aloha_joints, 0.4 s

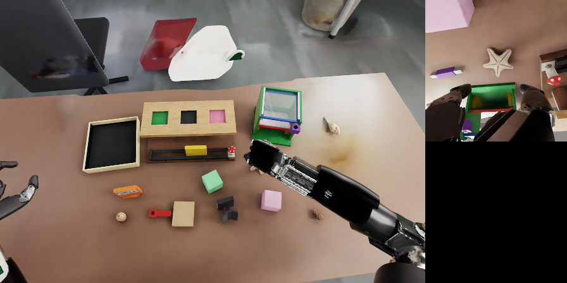R joints -41 -51 34 -109 78 -15 41, 369 -205 72, 45 -22 -86, 43 90 0, 73, tips 15 1 151, 3 95 146, -6 34 79, -21 38 75, -39 42 75. L joints -12 26 38 -116 -24 13 -30, 348 380 203, 82 -39 -42, 56 69 46, 39, tips -45 14 140, -33 75 137, -20 31 71, -5 35 68, 12 40 69. Camera 134 -23 667, 46 -6 -89, -12 -99 0
[-0.207, 0.452, 0.661, -2.025, -0.410, 0.223, -0.526, 0.40, -0.045, 0.014, 0.140, -0.033, 0.075, 0.137, -0.020, 0.031, 0.071, -0.005, 0.035, 0.068, 0.012, 0.040, 0.069, -0.709, -0.892, 0.594, -1.903, 1.359, -0.267, 0.719, 0.76, 0.015, 0.001, 0.151, 0.003, 0.095, 0.146, -0.006, 0.034, 0.079, -0.021, 0.038, 0.075, -0.039, 0.042, 0.075]

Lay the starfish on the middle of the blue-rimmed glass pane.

[-0.207, 0.452, 0.661, -2.025, -0.410, 0.223, -0.526, 0.39, -0.045, 0.013, 0.140, -0.033, 0.075, 0.137, -0.020, 0.031, 0.071, -0.005, 0.035, 0.068, 0.012, 0.040, 0.069, -0.689, -0.859, 0.638, -1.862, 1.420, -0.234, 0.677, 0.83, 0.015, 0.001, 0.151, 0.003, 0.095, 0.146, -0.006, 0.034, 0.079, -0.021, 0.038, 0.075, -0.039, 0.042, 0.075]
